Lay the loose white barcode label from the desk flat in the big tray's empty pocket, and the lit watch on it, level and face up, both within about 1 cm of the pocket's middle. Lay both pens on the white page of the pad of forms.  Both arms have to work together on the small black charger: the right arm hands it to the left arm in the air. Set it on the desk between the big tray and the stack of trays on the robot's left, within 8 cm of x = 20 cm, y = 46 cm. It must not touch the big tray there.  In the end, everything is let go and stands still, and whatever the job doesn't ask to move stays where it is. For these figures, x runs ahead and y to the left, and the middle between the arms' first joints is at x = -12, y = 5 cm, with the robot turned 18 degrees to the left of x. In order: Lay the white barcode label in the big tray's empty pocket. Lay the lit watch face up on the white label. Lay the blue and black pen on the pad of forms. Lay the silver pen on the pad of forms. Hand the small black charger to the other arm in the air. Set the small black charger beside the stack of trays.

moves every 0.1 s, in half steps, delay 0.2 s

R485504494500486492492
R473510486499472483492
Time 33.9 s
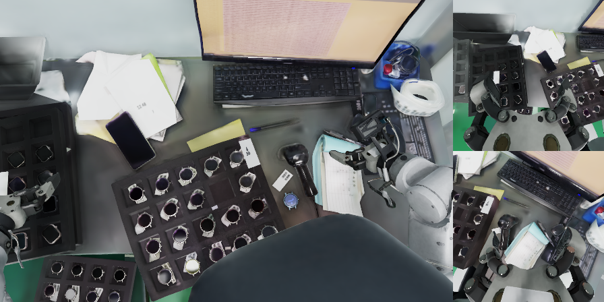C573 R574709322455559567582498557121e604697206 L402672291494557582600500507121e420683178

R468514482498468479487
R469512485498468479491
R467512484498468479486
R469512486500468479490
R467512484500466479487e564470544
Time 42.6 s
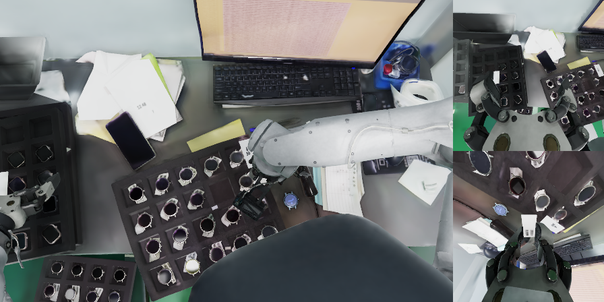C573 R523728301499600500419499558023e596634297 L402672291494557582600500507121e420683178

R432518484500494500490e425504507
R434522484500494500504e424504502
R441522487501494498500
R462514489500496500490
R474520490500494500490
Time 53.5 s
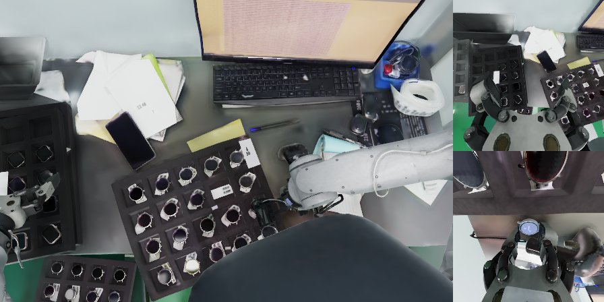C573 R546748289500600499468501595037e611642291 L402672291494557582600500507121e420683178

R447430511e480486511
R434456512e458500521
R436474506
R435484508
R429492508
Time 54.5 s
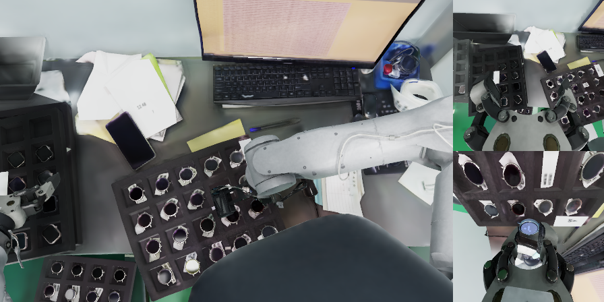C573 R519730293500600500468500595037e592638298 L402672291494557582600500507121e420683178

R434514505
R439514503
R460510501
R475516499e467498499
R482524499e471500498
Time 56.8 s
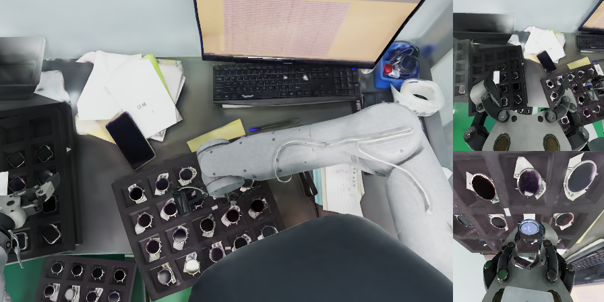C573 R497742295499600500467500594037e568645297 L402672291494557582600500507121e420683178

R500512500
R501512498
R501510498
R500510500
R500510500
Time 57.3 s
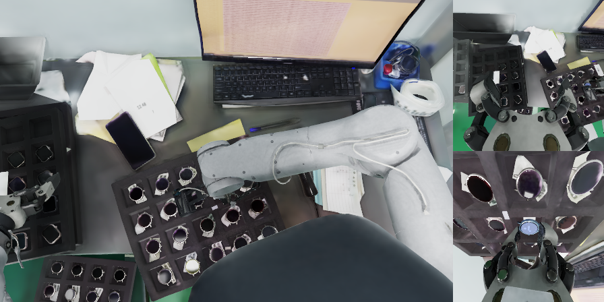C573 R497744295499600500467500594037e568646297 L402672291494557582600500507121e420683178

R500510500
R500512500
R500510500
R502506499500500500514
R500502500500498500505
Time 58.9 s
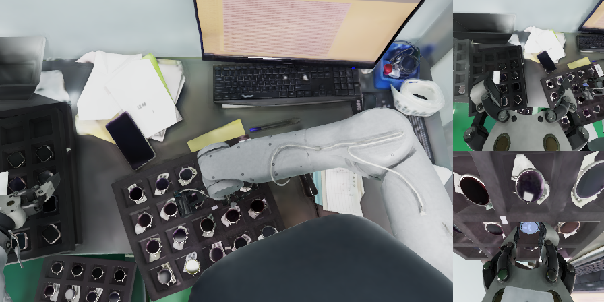C573 R497747295500600500466500594041e568647297 L402672291494557582600500507121e420683178

R535460550502504501500
R546474555500506500500
R546484557500506500495
R546492557500504500495
R547496560
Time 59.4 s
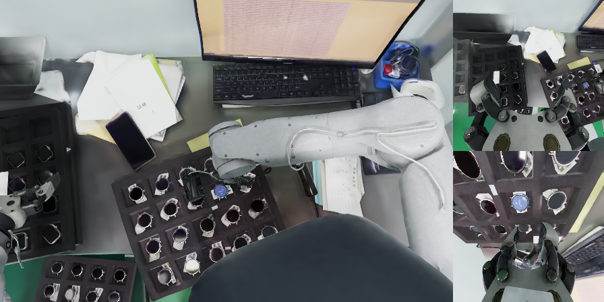C573 R504736304500600500470500595040e575641299 L402672291494557582600500507121e420683178

R530498538
R530500538502504501500e525508499
R536500546500504500500
R549502559500506500500
R529500536
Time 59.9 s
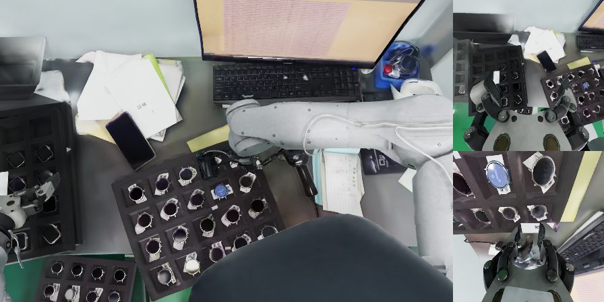C573 R513736316500600500471500596037e583640299 L402672291494557582600500507121e420683178

R531500536500504500495
R536500546498502499495
R550502563500506500500
R528500538e518510497
R531504536e516512496
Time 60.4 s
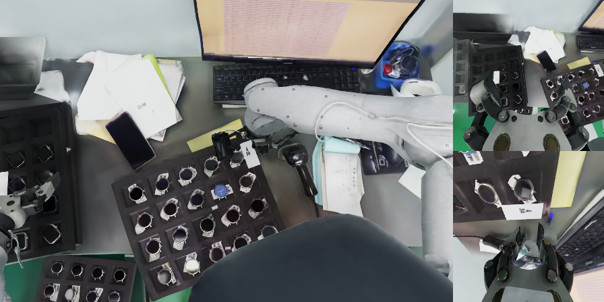C573 R522736328500600500474500597032e587640298 L402672291494557582600500507121e420683178

R536508542500502500500
R543508550
R530506534
R520514523498504499500
R518522518
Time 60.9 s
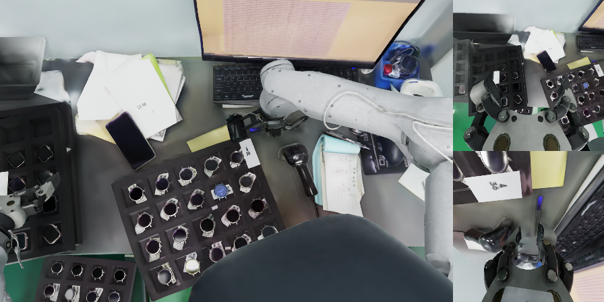C573 R531738339500600501476499597032e590642298 L402672291494557582600500507121e420683178

R514522515
R509518511500502500500
R506514508
R507512506
R505510506
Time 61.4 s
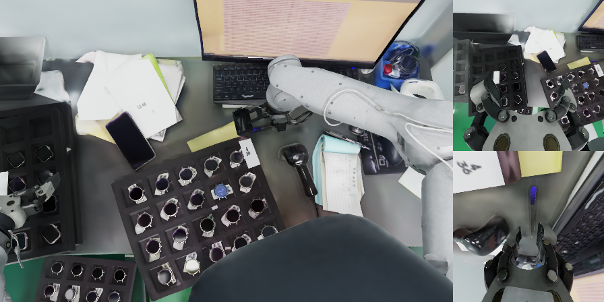C573 R535742343500600500479499598032e589644297 L402672291494557582600500507121e420683178

R503508505
R503508503
R503508503500502500500
R503508503
hold
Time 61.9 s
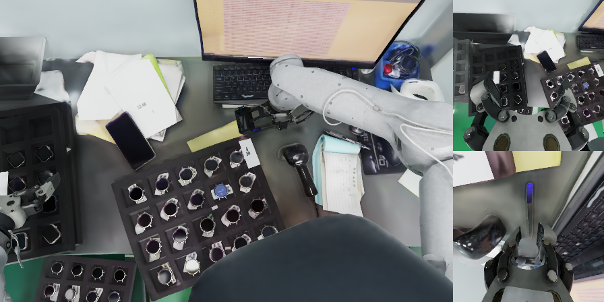C573 R536744345500600501480499598032e589646297 L402672291494557582600500507121e420683178

hold
hold
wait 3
R500510500500498500500
R502520501
R504524499498498499500
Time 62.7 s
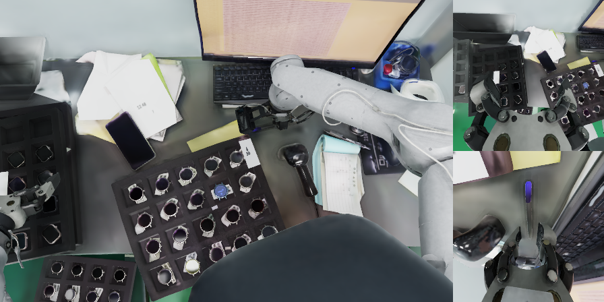C573 R537746346500600501480499598032e588647297 L402672291494557582600500507121e420683178

R504518499
R502514501
R500512500
R500512500
R502512501
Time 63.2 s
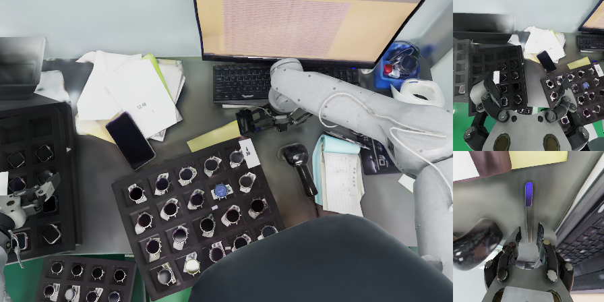C573 R537750346500600500479500598032e586649297 L402672291494557582600500507121e420683178

R502512501
R502510501
R500506500500500500469
R502502501500500500468
R502500501500500500482e497490503
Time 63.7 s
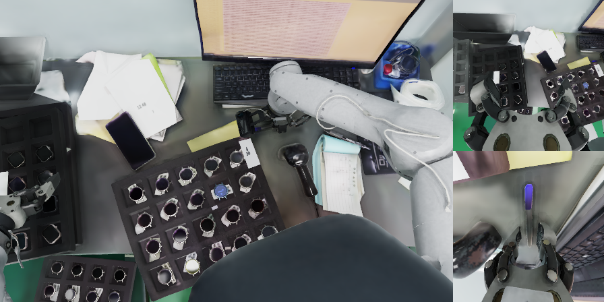C573 R537753346500600500479500598025e585650297 L402672291494557582600500507121e420683178

R502500501500500500493e497490503
R502500501501500498493
R502500501501500498493
hold
hold
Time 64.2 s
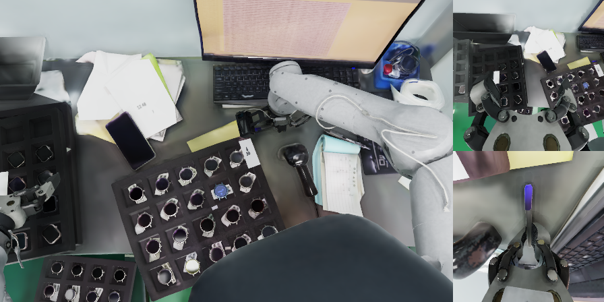C573 R537753346500600500479500598008e585649297 L402672291494557582600500507121e420683178

hold
hold
hold
R499462502
R499424502
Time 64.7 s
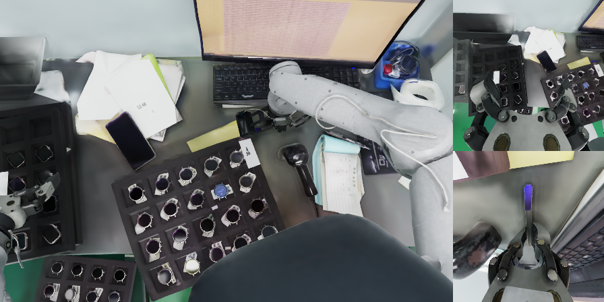C573 R537753346500600500479500598008e585648297 L402672291494557582600500507121e420683178

R500402506501490502493
R501400504501482502493
R511416493501472502493
R517430486501464502493
R531448472502462501493
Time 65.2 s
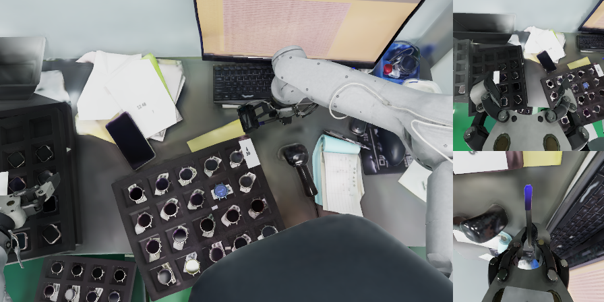C573 R538735345500600499469501595008e592639298 L402672291494557582600500507121e420683178

R538458463502462501493
R546472451499466502493
R551482448499470502493
R546488457500476500493
R545490459501478498493
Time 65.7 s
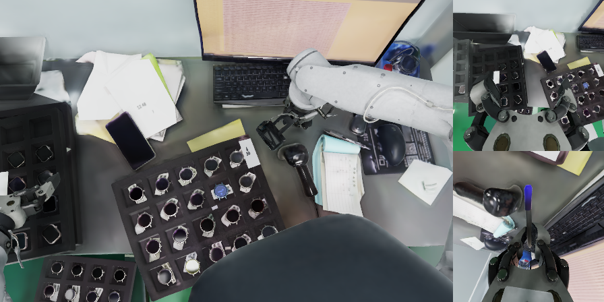C573 R546725335499600500439500579008e605630294 L402672291494557582600500507121e420683178

R548494452500474500493
R545496455500476500493
R545496455500476500493e538468472
R546496449500472500493e541470468
R542496456500476500493
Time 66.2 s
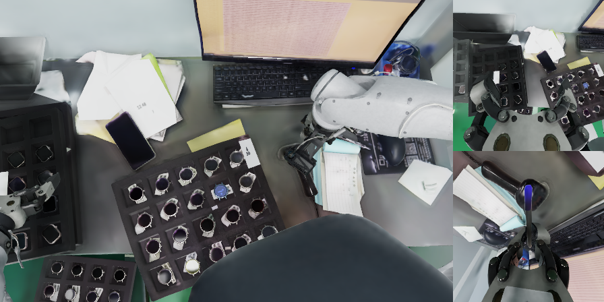C573 R557724324500600500423500563008e616621288 L402672291494557582600500507121e420683178

R540498456499478502493
R545502449499474502493
R542504450498478501493e536486465
R539512453498474501493e526482470
R543520454500466500493
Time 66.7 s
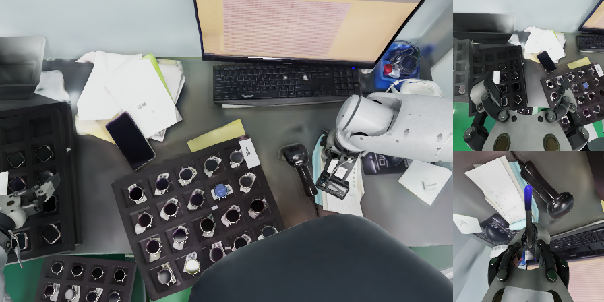C573 R569724312500600500410500543008e626617280 L402672291494557582600500507121e420683178

R527514466500480500493
R516522475500482500493
R515532484502472501493e470466516
R517530478498478499493e465462521
R515524490499484496493
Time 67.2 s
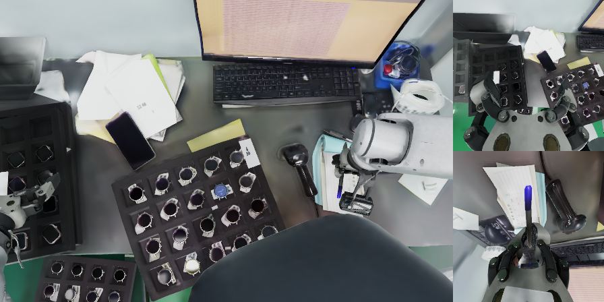C573 R576730304499600501402499520008e630615275 L402672291494557582600500507121e420683178

R504526495498488499493
R504526495498490499493
R502520499501492498493
R500516500500494500493e479496515
R500512500500494500493e481494513
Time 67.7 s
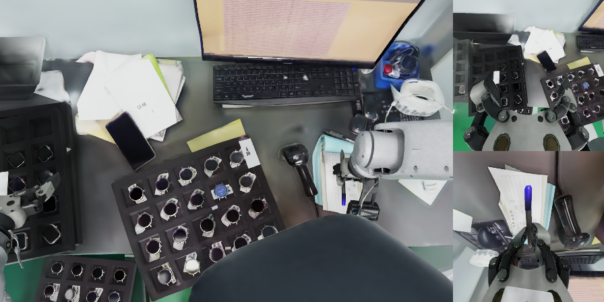C573 R578737302500600500400500508008e624612280 L402672291494557582600500507121e420683178

R504510501501494498493
R500512500
R500512500500496500493
R500510500
R499504502
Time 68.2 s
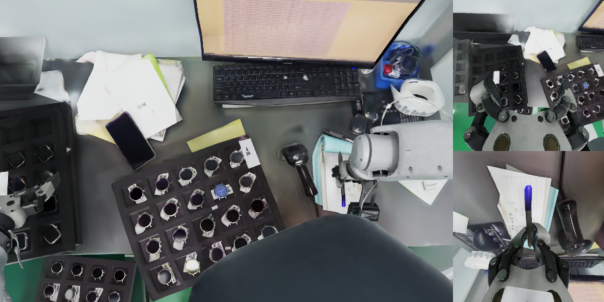C573 R578740301500600500400500504008e621612282 L402672291494557582600500507121e420683178

hold
hold
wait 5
R498514499500498500493
R496524499
R499524498
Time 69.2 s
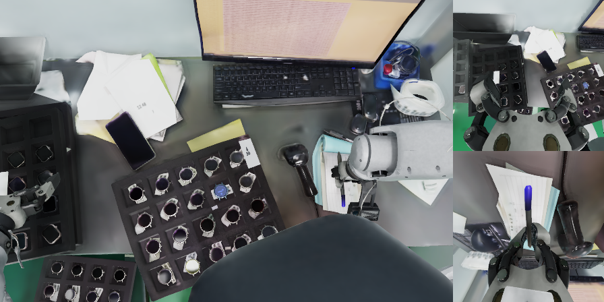C573 R578741302500600500400500502008e620613283 L402672291494557582600500507121e420683178

R499520498
R500516500
R500514500
R500512500
R500512500
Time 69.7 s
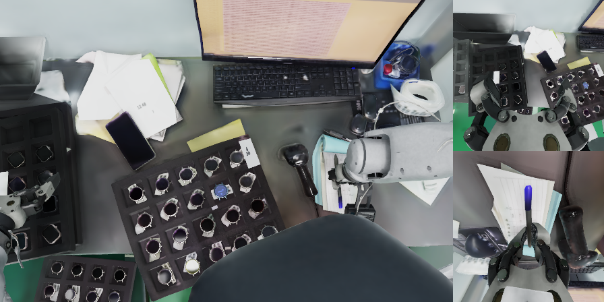C573 R578746301500600500400500501008e618616285 L402672291494557582600500507121e420683178

R500512500
R500510500
R500504500500498500514
R499502502502498501514
R502500501500500500511
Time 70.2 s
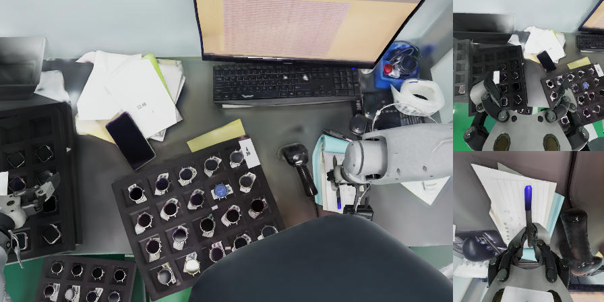C573 R578749301500600500400500501009e617618287 L402672291494557582600500507121e420683178

hold
hold
hold
hold
hold
